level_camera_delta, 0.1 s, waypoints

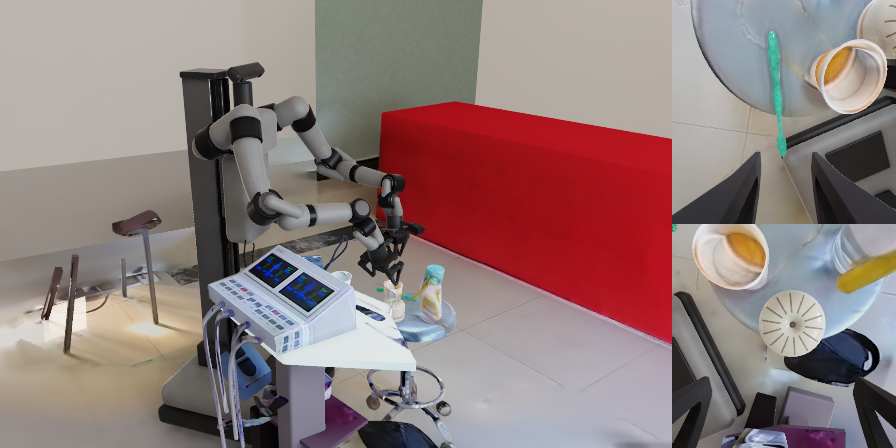R 150 818 1753, 25 94 25, 71 0 -70, 89. L 204 819 1947, 6 97 -22, -67 -13 -74, 32. Camera 979, 0 34 94, 100 0 0

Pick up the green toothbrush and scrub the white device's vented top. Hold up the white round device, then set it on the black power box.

R515547499500500500500 L522567483498490501498
